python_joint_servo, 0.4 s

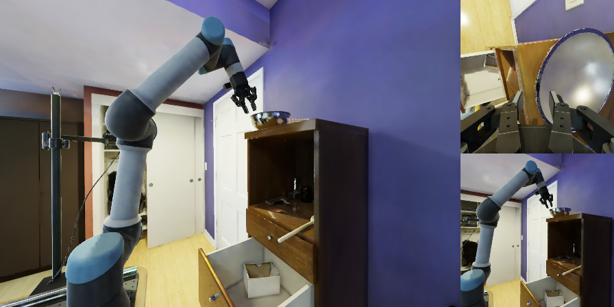R joints -195 -82 35 -68 -87 -96, 542 11 705, 43 -6 -90, 89 -13 44, 35. Camera 120 -539 497, 50 87 0, 87 -50 0
arm.servo_j([-3.400, -1.435, 0.605, -1.194, -1.518, -1.675])
arm.gripper.move(0.035)

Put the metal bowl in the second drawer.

arm.servo_j([-3.394, -1.452, 0.668, -1.241, -1.523, -1.670])
